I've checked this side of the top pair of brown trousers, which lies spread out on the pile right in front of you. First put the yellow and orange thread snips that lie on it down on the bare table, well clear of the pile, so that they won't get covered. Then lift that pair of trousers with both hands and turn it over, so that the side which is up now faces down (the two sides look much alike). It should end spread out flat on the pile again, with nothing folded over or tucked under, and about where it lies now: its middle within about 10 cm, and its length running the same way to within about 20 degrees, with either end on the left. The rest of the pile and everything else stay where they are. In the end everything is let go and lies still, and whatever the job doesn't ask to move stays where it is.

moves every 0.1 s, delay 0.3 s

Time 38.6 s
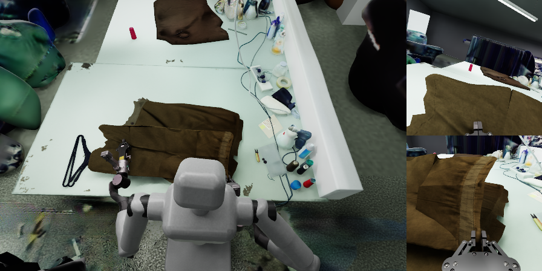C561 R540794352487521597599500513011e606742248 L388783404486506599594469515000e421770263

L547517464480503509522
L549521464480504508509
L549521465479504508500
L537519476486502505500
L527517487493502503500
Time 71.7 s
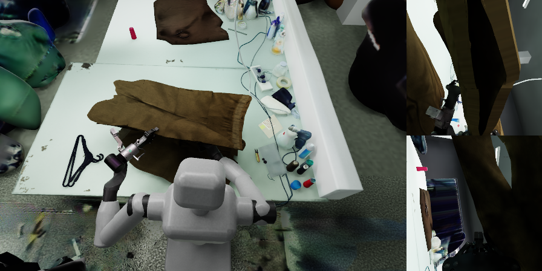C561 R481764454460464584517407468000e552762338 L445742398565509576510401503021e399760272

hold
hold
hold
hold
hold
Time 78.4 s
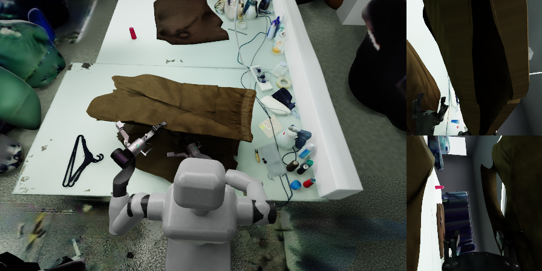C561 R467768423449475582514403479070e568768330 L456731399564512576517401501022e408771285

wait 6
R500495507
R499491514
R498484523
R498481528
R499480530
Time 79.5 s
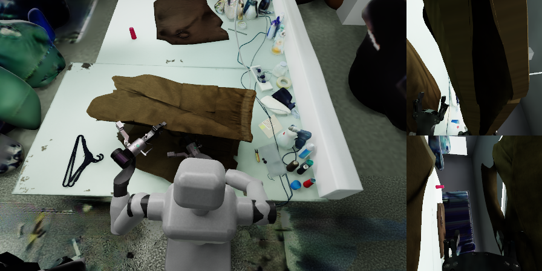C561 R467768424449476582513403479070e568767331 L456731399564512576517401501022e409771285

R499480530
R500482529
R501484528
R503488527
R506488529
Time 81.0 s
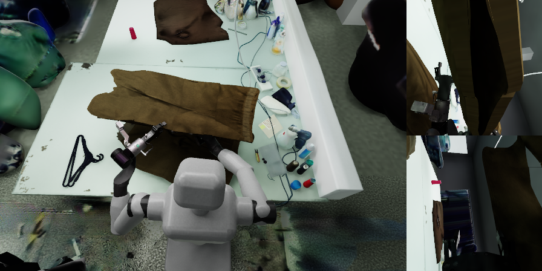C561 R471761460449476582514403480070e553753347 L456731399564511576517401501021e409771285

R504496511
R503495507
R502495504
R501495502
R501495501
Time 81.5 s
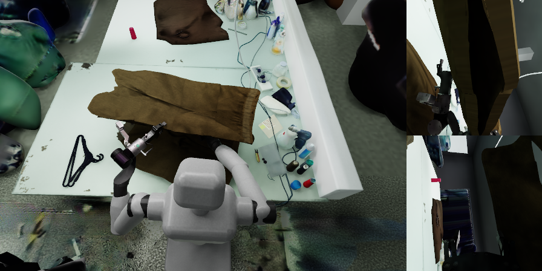C561 R473762467448476582513403480070e546748349 L456731399564511576517401501021e409771285

R501495501
R501496502
R501497502
R500497500
hold
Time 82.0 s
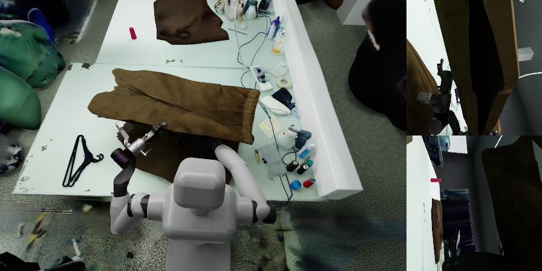C561 R473762467449476582513403480070e545748349 L456731399564511576517401501021e409771285

hold
R501502501
R501502500
hold
hold
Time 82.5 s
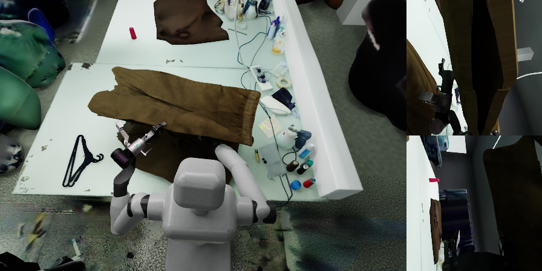C561 R474761468449475582514403479070e545748350 L456731399564511576517401501021e409771285

hold
hold
R501500502 L499501497
R502498504 L498503495
R503495505 L497505492
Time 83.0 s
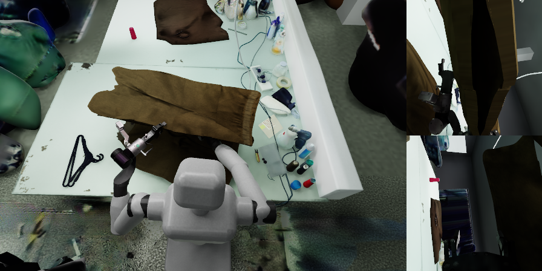C561 R474761468449475582514403479070e545748350 L456731399564511576517401501021e409771285

R503493506 L496506490
R504493507 L496507489
R503493507 L495507489
R502493506 L495507489
R502493506 L496508489
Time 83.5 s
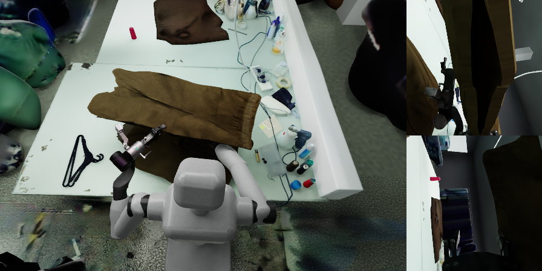C561 R475761470449476583513403480070e544746350 L455733396564511576517401500021e410771280

R502493506 L497508488
R502493506 L496508488
R501493505 L497507490
R501493504501499499500 L497506492
R499495502 L499504495
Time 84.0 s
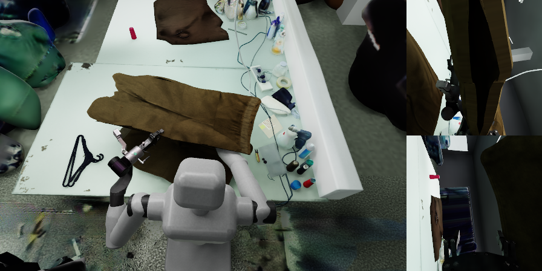C561 R478758473450477583513403481070e544743352 L452736390564511576516401500021e409767271

R498497501 L500502498
R497498500
R497498500
R497498499
R498499499
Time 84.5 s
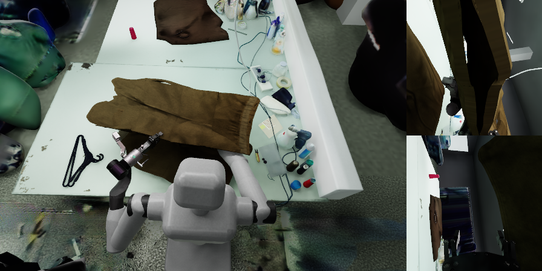C561 R479757474449477583513403481070e544741353 L451737388564511576516401500021e410766267

R498499499
hold
hold
hold
hold
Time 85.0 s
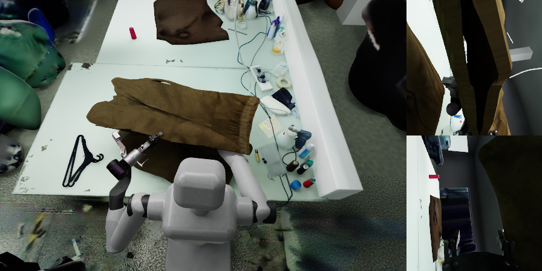C561 R479757474449477583512403480070e544741353 L451737388564511576516401500021e410766267

hold
R503500502 L497502499
R505500503499500500500 L494503498
R510500505499500499500 L490505497e484482487
R514501506498499499500 L486508496e482479485
R516501507 L484511496498500500490
R516501507498500499500 L484510497
R515501507498500498500 L485509496e497493493
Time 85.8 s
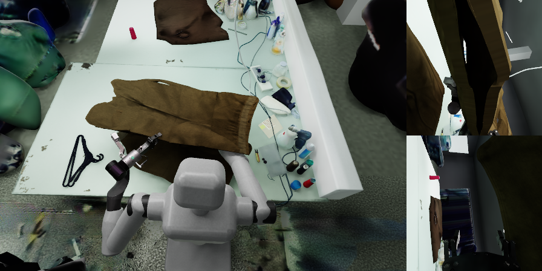C561 R480756475447478582513403481070e545741354 L450738387564510576516401500021e407762264

R516501507498499499500 L485507496
R513501505 L487506497
R512502505 L489504498
R509502504499500499500 L492501499e492489496
R507501503 L494500500e489487496
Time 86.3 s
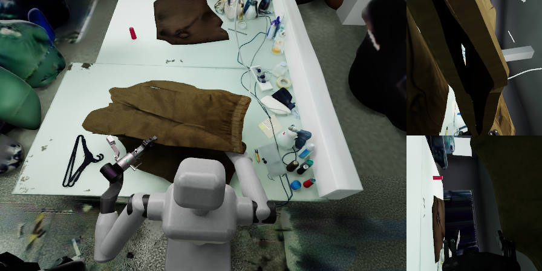C561 R486756477445481581512402484070e549739355 L443742385565512575517401501021e403756259

R505501502 L497501500
R503502502 L498500501
R502502501 L498499501
R502502501 L498498501
R502502500 L498498501
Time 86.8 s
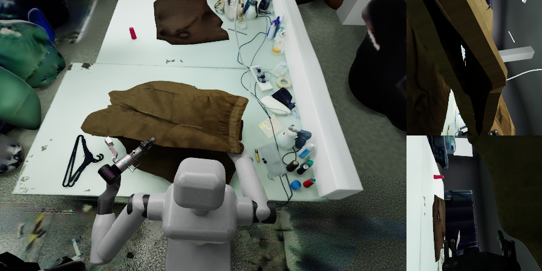C561 R488756479445481581511402485070e550739355 L441743384565512575517401502021e402753257

R502503500 L499499501
R501502500
R501502501
hold
hold
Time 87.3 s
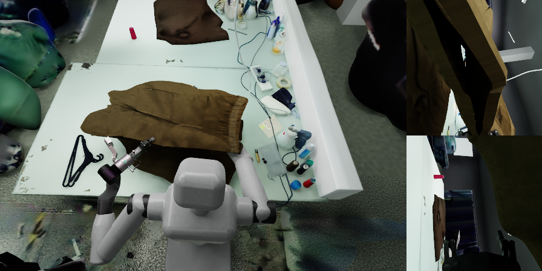C561 R488756479445482581511402485070e550739355 L441743384564512576516401501021e402753257

hold
hold
hold
hold
hold
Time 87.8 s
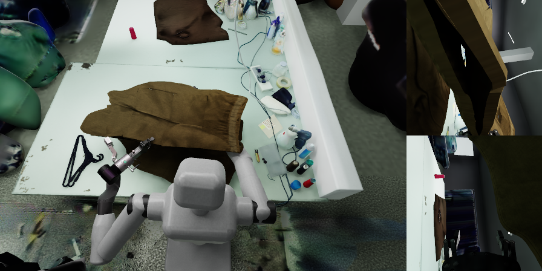C561 R489757479445482582511402485070e549739355 L440743384564512576516401501021e402753257

hold
hold
hold
hold
R502503495499501499500 L500500502499501501490
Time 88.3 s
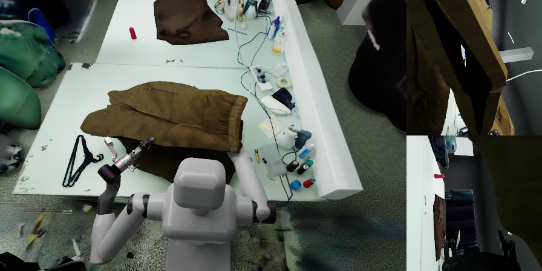C561 R489757479445482581511402485070e550739355 L440743384564512576516401501021e402753257

R504507491 L500501503
R508514484497500499500 L500503507
R508519480496500498500 L499506511498499500490e487492508
R511521475496501498500 L499506512497499500490e483489510
R512524472496501498500 L500508511497500501490
R513524470496501497500 L500507511497501501490
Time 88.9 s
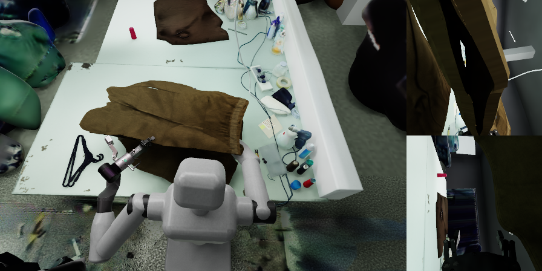C561 R491760474446485583508401488070e563742353 L441744387565512575516401502021e399752260

R514524471495501497500 L499505512
R516522469495501498500 L499504512498500500490
R519521467496501498500 L500504512498499500490
R523519464497502498500 L500504511498500500490
R526517461497502498500 L500504511498500500490
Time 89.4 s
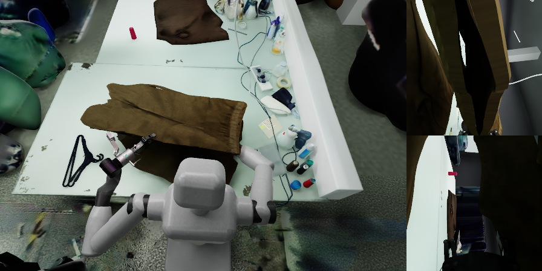C561 R496769462447492584505400493070e579747347 L441747392565516574518402506021e393750264

R528515460497503499500 L499504512497500500490
R529514460497503499500 L500503512e509520516
R529513459497502498500 L500501512498500500490
R529514459497502498500 L500499513498500500490
R530514459497503498500e528499465 L499499513
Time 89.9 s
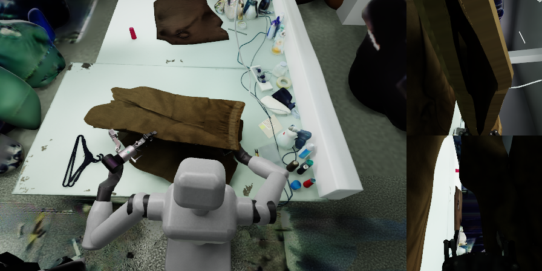C561 R507775444449496586502400497070e596748336 L441750397564520574519402510021e392752270

R529515459496503499500e526499464 L499499513498500499490
R528515458496503499500 L499499510e513517515
R528513458497502499500 L500498508498501498490
R527513458497502499500 L500497506
R528513458497502498500 L500498504
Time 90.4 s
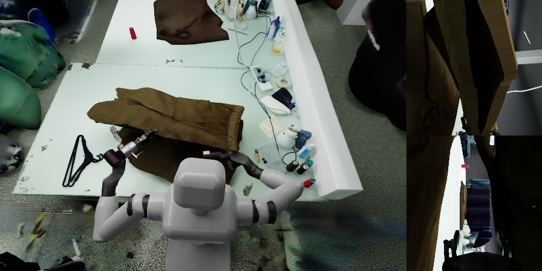C561 R521779424453500588500400500070e610747322 L441753403563524574520403514022e397760278

R522512464497502498500 L500497502
R519511471497502499500 L500497501
R512508480 L500497500
R508507486 L500497500
R504504492 L500498500
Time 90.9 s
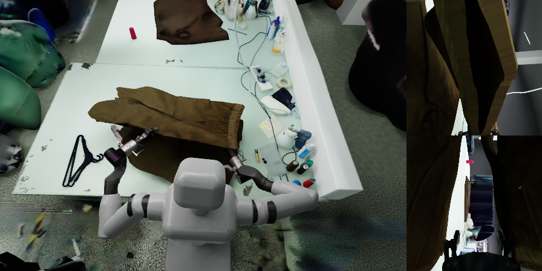C561 R533783406456503590499400503070e620741309 L441753405564523573519403514022e399764281

R502504496 L500498500
R501503498
R501503498
R501503498
R501503498
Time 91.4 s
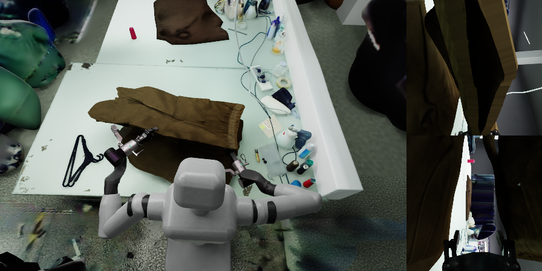C561 R536784402456504590499400504070e622739306 L441753405564523573519403514022e399764281

R500502499
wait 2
R509501490 L500500500500500500490
R518501481499501500500
R529503471499502499500
R534502464
R538504461499502500500
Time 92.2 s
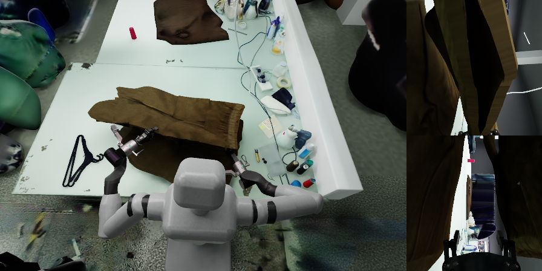C561 R539784399457505590499400505070e623736304 L441753405564523573519403514022e399764281

R538504461499503500500
R537505461 L497506493501499500490
R537505461499502499500 L494513486502499499490
R532504467 L491525474502497498490
R525504473498502500500 L488531466502496498490
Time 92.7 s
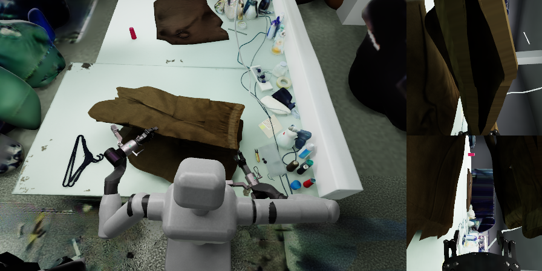C561 R556784382460504592499400504070e628724294 L441753404564523574519403513022e401764280

R517503483 L487535462502496498490
R511502489 L487534463502496498490e532496459
R506501495 L488535464502496497490e530492462
R503501498 L488539463501496497490
L492537466501496497490
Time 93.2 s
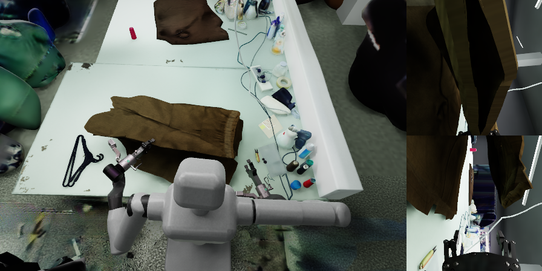C561 R568785369463505593499400505070e630714289 L436765391561516578516402508022e415767265

L494532471502496497490e521490478
L496530474502497497490e504483477
L499534473501498498490
L501535473500498498490
L501534473501497498490e493481483
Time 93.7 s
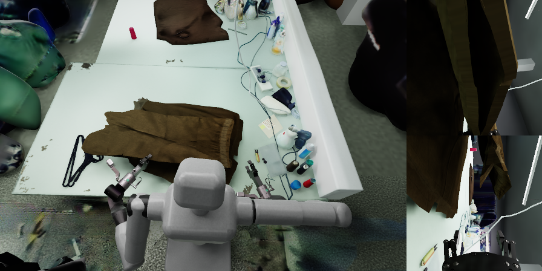C561 R569786368463506593499400506070e630713289 L431780375556509582512401502022e429765251

L501532477e488482485
L502530479498499500490
L502522485
L502518488
L502513493498500500540
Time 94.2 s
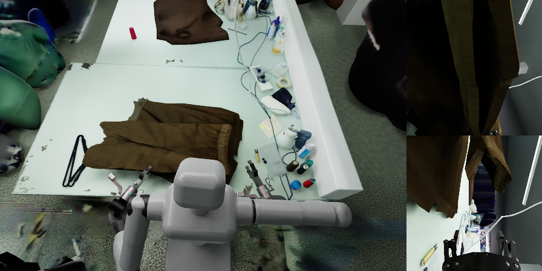C561 R569786368463506593499400506070e630713289 L430793364553503585509400497022e428758244

L502510495498500501540
L502507497498500501540
L502506497498501501524
L502505498498501501510
L502505498
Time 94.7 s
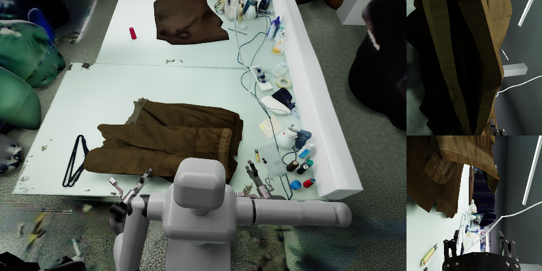C561 R569786368463506593499400506070e630713289 L430797361552502586509400497053e428757243

L502504498
L501502499
hold
L500504499
L499508498
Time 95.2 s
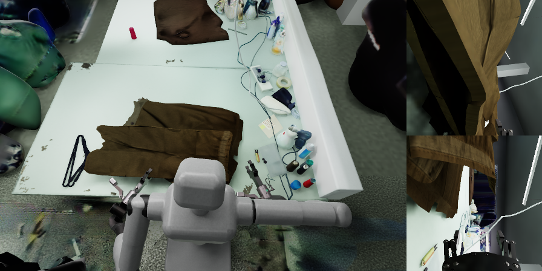C561 R569786368463506593499400506070e630713289 L431798360552504585509400499070e428757243

L498510498
L497510499
L497509499
L497510499
L496506487499493499500
